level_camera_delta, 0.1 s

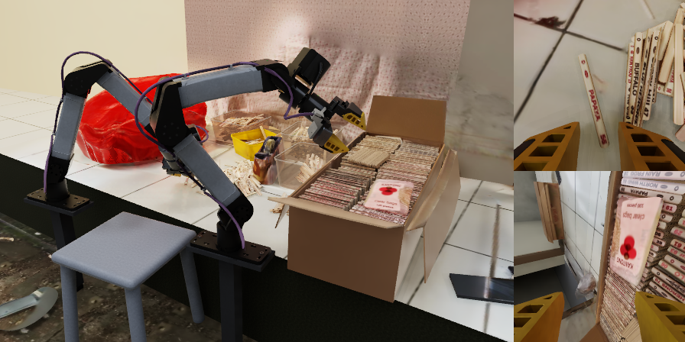R 216 308 945, 79 54 -29, -51 84 17, 56. L -242 577 1371, 14 76 63, 98 0 -22, 28. Camera 614, 0 38 92, 100 0 0

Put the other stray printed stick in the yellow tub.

R500500500500500500501 L498513497500500501501
